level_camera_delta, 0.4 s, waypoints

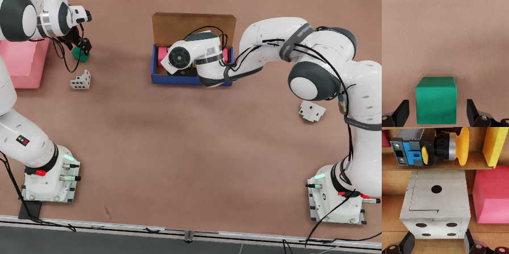R -5 1072 824, 4 73 68, -100 3 3, 67. L -464 1118 833, 1 100 1, 93 -1 -37, 76. Camera 1166, 1 92 39, 100 -2 0

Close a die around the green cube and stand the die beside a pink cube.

R488518509504500501460 L499506503499500501500
